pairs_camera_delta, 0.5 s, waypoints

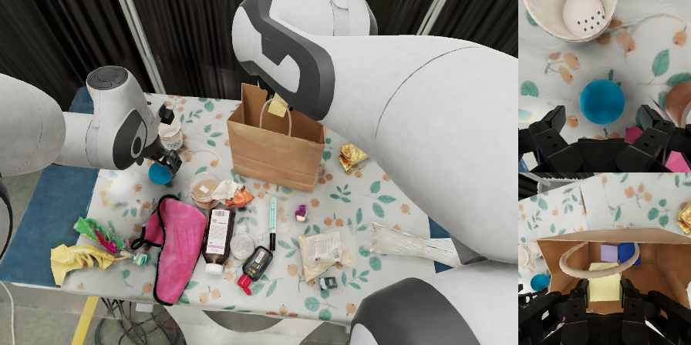R 45 -148 733, -17 42 89, 93 36 1, 31. L -259 -15 905, 0 46 89, 95 28 -15, 85. Camera 866, 0 -46 -89

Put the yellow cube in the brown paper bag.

R: position x=-15 y=+52 z=+112 rotation rx=+1.2 ry=+0.2 rz=+0.2 grip=-31 | L: position x=+1 y=+13 z=+37 rotation rx=-0.4 ry=-0.3 rz=+0.3
